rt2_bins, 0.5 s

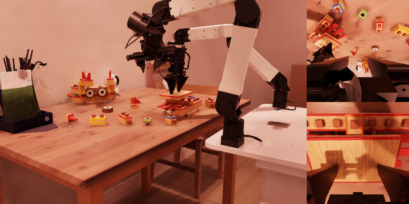R 383 2 103, 8 1 -100, -7 100 1, 70. L 340 267 224, 48 -47 -74, 58 80 -14, 40. Camera -296 1139 334, 56 -80 -21, -82 -58 0

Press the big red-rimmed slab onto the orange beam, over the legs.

0 128 128 127 128 128 128 51 142 98 102 76 173 103 138
